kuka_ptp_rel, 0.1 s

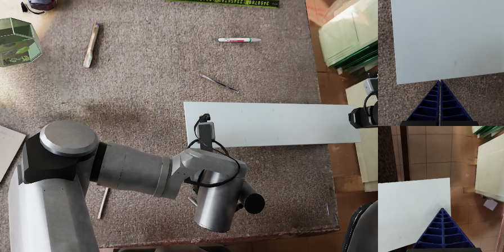R joints -27 -52 17 -69 -47 72 -89, 390 -482 1, 20 -13 -97, 5 -99 15, 0. L joints -57 28 -84 -115 26 84 -20, 265 -10 23, 37 -12 -92, 8 -98 16, 5. Camera 141 185 841, 25 -18 -95, -2 -98 18

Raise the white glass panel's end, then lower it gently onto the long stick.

L: PTP_REL {A1 0.67, A2 -0.69, A3 0.03, A4 0.96, A5 -1.85, A6 -2.70, A7 -0.49}
L: GRIP(0.0)
